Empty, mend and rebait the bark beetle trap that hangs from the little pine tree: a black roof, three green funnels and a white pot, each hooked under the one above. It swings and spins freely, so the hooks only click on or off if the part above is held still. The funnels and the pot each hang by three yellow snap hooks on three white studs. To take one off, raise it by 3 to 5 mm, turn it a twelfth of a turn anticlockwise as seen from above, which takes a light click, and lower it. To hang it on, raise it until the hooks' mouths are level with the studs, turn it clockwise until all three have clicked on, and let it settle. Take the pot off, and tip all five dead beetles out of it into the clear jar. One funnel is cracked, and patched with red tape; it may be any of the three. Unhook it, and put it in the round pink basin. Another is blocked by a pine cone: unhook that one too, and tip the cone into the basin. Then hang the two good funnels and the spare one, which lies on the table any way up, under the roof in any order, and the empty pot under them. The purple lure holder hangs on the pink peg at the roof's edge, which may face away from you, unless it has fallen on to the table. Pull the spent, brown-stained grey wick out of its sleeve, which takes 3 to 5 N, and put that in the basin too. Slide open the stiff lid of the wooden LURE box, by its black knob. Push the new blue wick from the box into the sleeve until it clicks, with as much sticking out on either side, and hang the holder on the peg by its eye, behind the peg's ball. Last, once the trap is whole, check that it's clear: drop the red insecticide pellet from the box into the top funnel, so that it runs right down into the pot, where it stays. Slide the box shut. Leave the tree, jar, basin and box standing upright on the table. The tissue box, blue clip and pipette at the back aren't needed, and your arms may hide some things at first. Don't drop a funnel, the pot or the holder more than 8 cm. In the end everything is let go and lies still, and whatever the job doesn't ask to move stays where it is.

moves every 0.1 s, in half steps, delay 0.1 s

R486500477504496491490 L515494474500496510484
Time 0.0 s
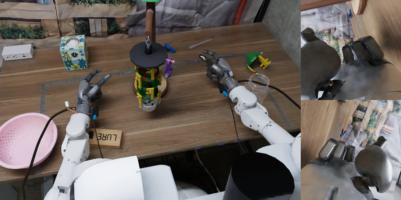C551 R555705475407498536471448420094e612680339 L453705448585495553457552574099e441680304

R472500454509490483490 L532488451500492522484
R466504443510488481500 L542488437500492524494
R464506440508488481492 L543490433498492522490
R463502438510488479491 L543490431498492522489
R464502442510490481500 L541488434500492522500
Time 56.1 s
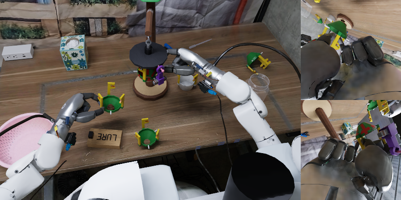C551 R507665423413549502498500400008e604688316 L455692399572561534456502590008e412638270

L437506478492498509495
L419500479492496513495
L448502484494498509495
L450504483494498509495e508504479
L439506476492500511495e510504478
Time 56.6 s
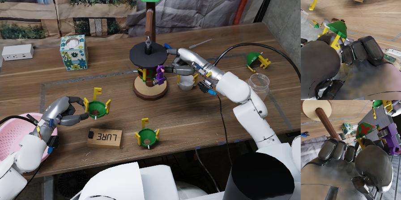C551 R507665423413549502498500400008e604688316 L443693394566569530456503590008e413637264

L419502477492498513495
L446500486495498507495
L448502484495498507495
L441506477492500511495
L421504475491498515495
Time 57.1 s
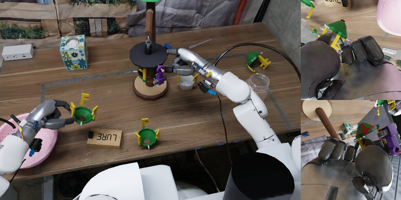C551 R507665423413549502498500400008e604688316 L430694389560576525457505590008e414636261

L448502484494498509495e503502493
L448502482495498507495e503504496
L439502478492500509495
L420500479492500513495
L448500486494500509495
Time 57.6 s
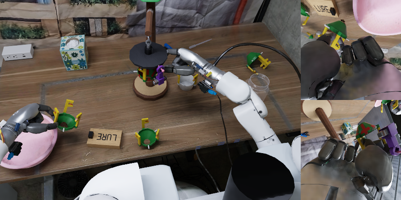C551 R507665423413549502498500400008e604688316 L416694384553582520456507590008e414635260

L450500487496498509495
L441504479494500511495
L424504474492498513495
L448502484494498509495e499506506
L450500487494500509495e499508508
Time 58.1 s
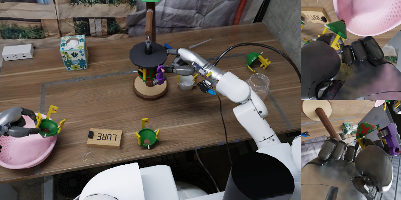C551 R507665423413549502498500400008e604688316 L402695379546588515456508589008e413633262

L438498482494500511495
L422500479492498513495
L450498487495498507495
L450498487495500507495
L441502479494500511495e494508521
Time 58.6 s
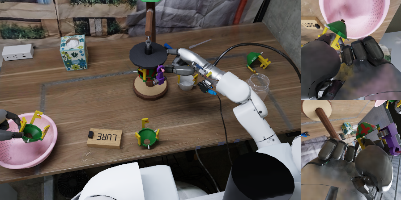C551 R507665423413549502498500400008e604688316 L389696375539592510455509589008e412633265

L429502479492498513495e495510526
L451498489497498507495
L460496495499500506495
L463500489497500506495
L462504487495498505495
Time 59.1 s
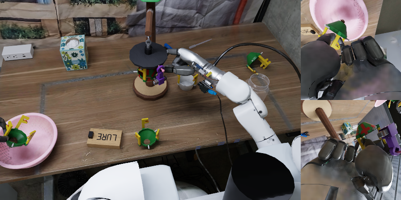C551 R507665423413549502498500400008e604688316 L377696371532595505455510589008e410633270

L469502490495500505495e499516516
L477502492495500505495e502520513
L480494500
L482494501
L482500497500500502495
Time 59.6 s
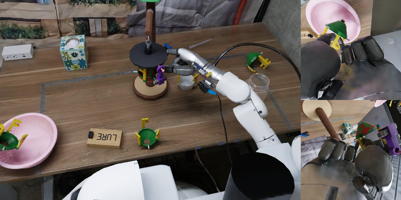C551 R507665423413549502498500400008e604688316 L371696369528596502455511588008e410635274

L485502495497500504495
L485500495e501514508
L491502496e503516505
L493496505
L497494504
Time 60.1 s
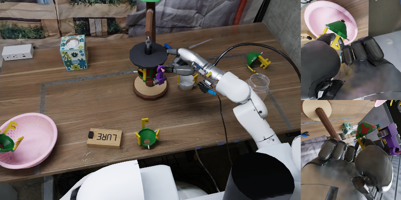C551 R507665423413549502498500400008e604688316 L368697367526597501455511588008e410637276

hold
hold
L505510505492502513495
L510520510483506525495
L520518514482512529495
L522520514482512529495
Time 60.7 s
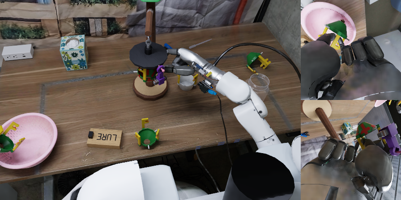C551 R507665423413549502498500400008e604688316 L369699369515599493455513589008e410635273

L521522516482512531495e505508485
L523522517484512532495e506512489
L525520519486512530495
L525518519486512530495
L526526513484514532495
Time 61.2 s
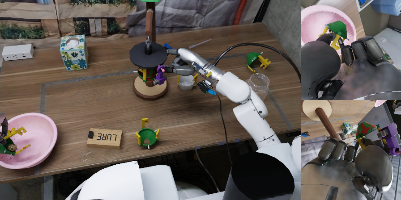C551 R507665423413549502498500400008e604688316 L372705372486597478460514590008e411635270

L528530511484514532495
L531526510486514530495e502512502
L531522510486516530495e503516505
L532514512488514530495
L530506514490514533495
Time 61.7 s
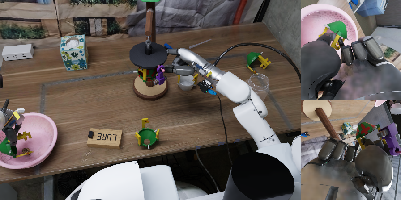C551 R507665423413549502498500400008e604688316 L377710375456585470466515593008e411636271

L529500509491514529495
L528502503489512524495
L520502502492510521495e503516505
L520500502492510519495e506522503
L522498504494510519495
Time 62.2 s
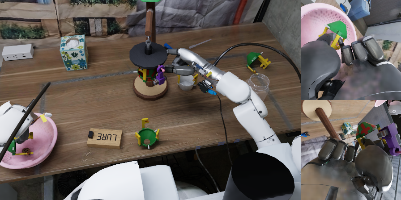C551 R507665423413549502498500400008e604688316 L381710376434569469471515595008e410636272

L521492510496510522495
L516500503496506511495
L510504500e504516501
Le504518499
hold
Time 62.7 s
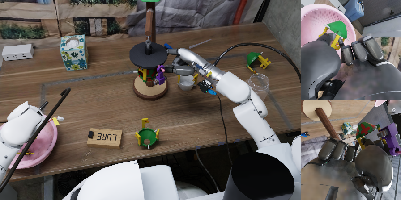C551 R507665423413549502498500400008e604688316 L384709377426560471475515596008e411638273

hold
hold
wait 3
L492496499504496489495
L487494495506490477495
L472486495509486473495
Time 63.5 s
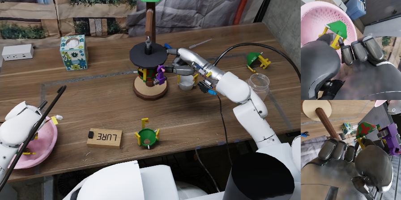C551 R507665423413549502498500400008e604688316 L384710377430565471474515595008e411639273

L470486496509486471495
L476482500511486472495
L480478500513484472495
L489474506515486474495
L494472509517486477495
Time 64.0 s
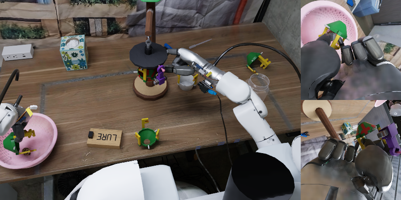C551 R507665423413549502498500400008e604688316 L381707376452583470468515593008e412641271

L505468515518486479495
L513464517520486479495
L521464518520488481495
L523464520519488485495
L527470521519488485495
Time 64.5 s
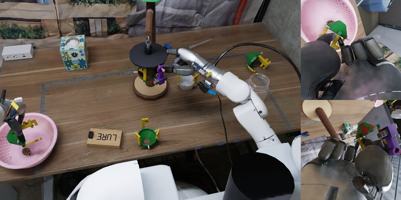C551 R507665423413549502498500400008e604688316 L384700379471593479460508591008e415646268

L530472522519488485495
L534478525521488484495
L537478529524488482495
L543482530524486480495
L547486533524484480495
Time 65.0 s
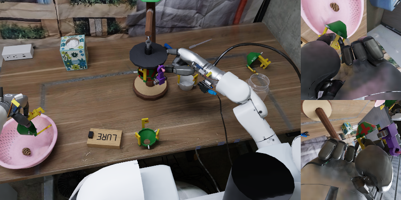C551 R507665423413549502498500400008e604688316 L392694385486599493450499587008e420654265

L556490537526484478495
L560492538529484477495
L564496538529484475495
L564500540529484475495
L562502540527484475495
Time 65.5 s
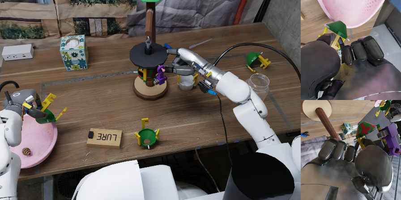C551 R507665423413549502498500400008e604688316 L405692394504599516437490577008e431665262

L560506538527484477495
L557508535527486477495
L557512531525486476495
L549518530522486478495
L547520529524486478495
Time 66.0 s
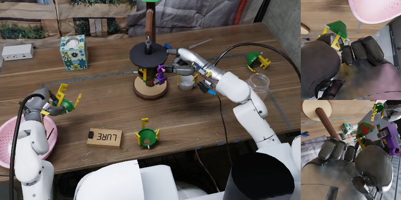C551 R507665423413549502498500400008e604688316 L418694403518590540425487564008e446676262

L542524526522486480495
L539532521520486479495
L535534521520488479495
L533538518520488481495
L530542516518488481495
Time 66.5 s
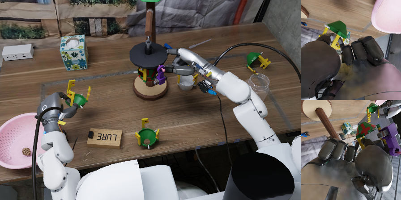C551 R507665423413549502498500400008e604688316 L427699409526576559416488552008e461683264

L528546515518488481495
L526552515520488481495
L528556515520488479495
L528564515520486477495
L526562515520486479495
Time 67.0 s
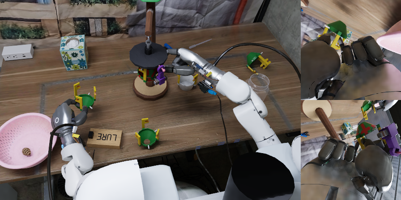C551 R507665423413549502498500400008e604688316 L433709412529559575409493541008e472686267

L519544510513492486495
L513538508508496491495
L505532507507494493495
L507536505505496493495
L506528503503498494495
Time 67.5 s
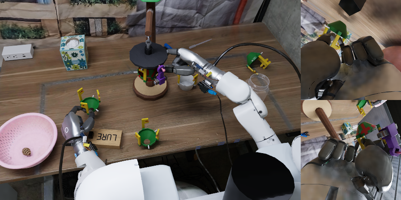C551 R507665423413549502498500400008e604688316 L436719415529548583406498535008e477687273

L500522502
L498518500
L498518500
L498516500
L498516500
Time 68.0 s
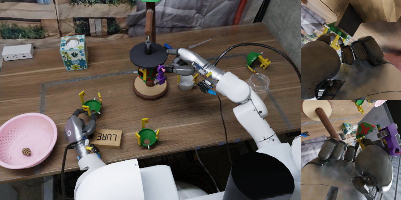C551 R507665423413549502498500400008e604688316 L437724415530547583406499534008e476688275

L498514500
L498510500
L496506499500500500522
L496502499500500500522
L496502499500498500515
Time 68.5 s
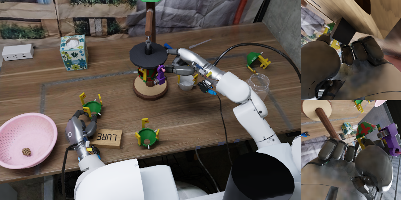C551 R507665423413549502498500400008e604688316 L437726415530547583406499534016e476688276

hold
hold
hold
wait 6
R499500504500484500495 L491500472
R496500509500468500495 L482500446
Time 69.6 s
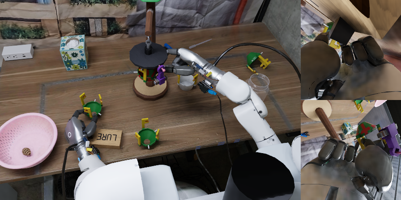C551 R507665422413549500500500400008e604688318 L437726415529547583406499534024e475688276

R502500523502464498495 L483494438498506500500
R501500527502464498495 L494486444498512502500
R498500524500462498495 L515462464500524502500
R496500524500462498495 L531450477498534502500
R494502523502462498495 L537440487500538502500
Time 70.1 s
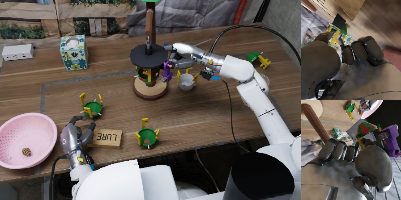C551 R506665424417548471533500406008e606682338 L438722404540547579411500545024e472685266

R492502523502462498495 L539438489500538502500
R490502521500462498495 L538442491499538504500
R487502518498462498495 L538442491499538504500
R489502514500478498522 L535442496500538502500
R494502511500494498522 L536442501500538502500
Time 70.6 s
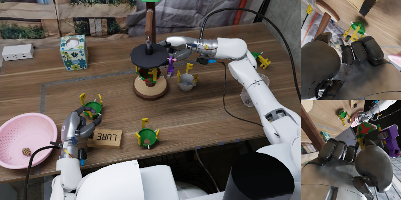C551 R504665428431549446562500421009e599671360 L449708402564548560431501572024e459681262

R498500502500500500515e515490507 L535440509499538504500
R496496497e517492505 L534438514501538504500
R516498513 L531436520502538502500
R533496529 L532440524500538502500e430482560
R549486544502504498500 L533442531499540504500e432482573
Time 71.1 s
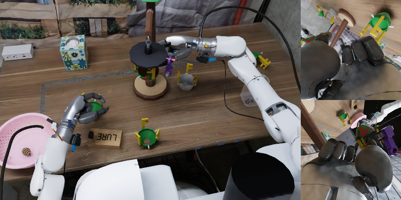C551 R506666430432549445563499422024e601668364 L458694404580549536458502591024e445678270

R551478544502510498500 L535442533501540504500
R549452532505520495509e568488486 L531440542502540502500
R547434521506526491509e590494464 L530440546502540502500
R529428485508526487512 L529438550502540502500
R511428461506528487508 L529438552502540502500
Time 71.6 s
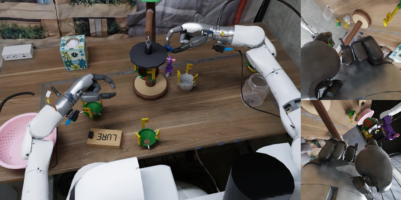C551 R518657439427554457549497413034e612664362 L466682412587549505492504600024e432674292

R491434441506528487508 L527438554502538502500
R472438430508528487505 L526436556502538502500
R465456437508520491500 L520446544502530500500
R470472454507512495500 L514460535504518501500
R477484473503508496500 L508474522502512500500
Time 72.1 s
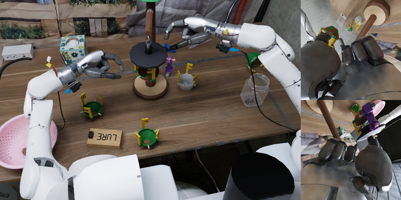C551 R515645428426563477527497404042e626665350 L472670421584550479522504597024e430667320

R482486478503506496500 L508480514500510500500e493474535
R485488481503504496500 L506484511500508500500e491474529
R487488483502504498500 L504490509502506502500
R486488487502504498500 L505492507500506502500
R485488485502504498500 L505488507500508500500
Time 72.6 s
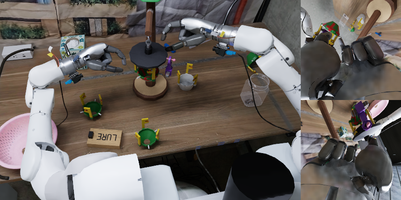C551 R512643425426565482521497402042e626665349 L474667424582550473529504596024e430662329

R485488485502504498500 L504488509500508500500
R490490490 L503490507e495482515
R495494495 L502494502e489488504
R498496498
R498496498
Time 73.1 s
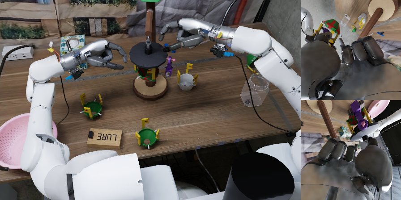C551 R510642423427566484519498402042e626665350 L475665426581550470532504595024e430659333

R498496498
R498494498 L498496500
R498494498
R498496500
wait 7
R482504499502498500500 L515500495504498499500
R464508497504496501500 L530500489506496499500
R471508495 L525506488
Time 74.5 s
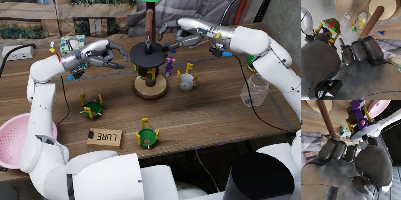C551 R508642423427566485519499402042e625665350 L477664426582550472531502595024e430660332

R475508493 L523508488
R474508495500498500500 L522504492500498500500
R473508493 L522504490
R478506496 L518506491
R482504497 L515506495
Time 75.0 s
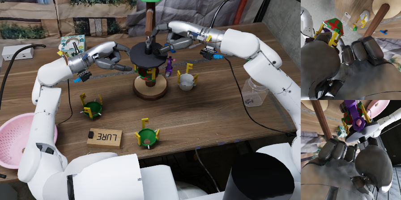C551 R502643422427566484521500402042e622666353 L482665423582551473531501595024e429663327

R484504497 L513504494
R485506495 L513504494
R485504495 L511504494
R487504495 L509504496
R491502496 L507504497
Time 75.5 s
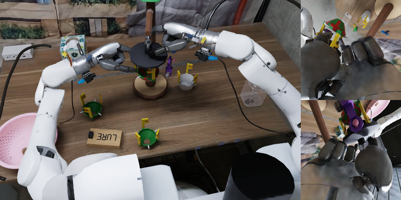C551 R498645421427566484521500402043e620667354 L486665422582550473531501595024e429664325

R494500497 L504504499
L502504500
R498498500502498500468 L500504500500498500474
R500500500502498500468 L500504500500498500474
R500500500500500500487 L498504500500500500495
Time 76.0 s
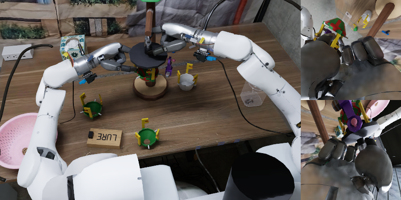C551 R497645421427566484522500402025e620667354 L487664422582550474530500595008e429664324

R500500500500500500492 L498506500500500500495
R500500500500500500492 L498506500500500502495e494494499
R500500500500500500492 L498506500e492494499
L500506500
L500506500
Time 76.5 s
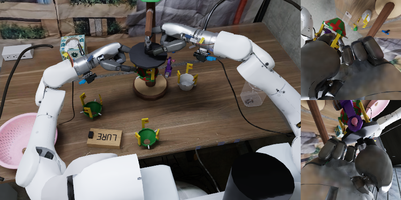C551 R497645421427566484522500402023e620667354 L487664422582551474530500595008e429664324

L500506500
L500506500
L500506500
L500506500
L500504500
L500504500
L500504500
L500504500
L500504500
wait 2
L500500500
L500496500
L500492500
L502490500
R500500500500502500490 L500490498502490498495
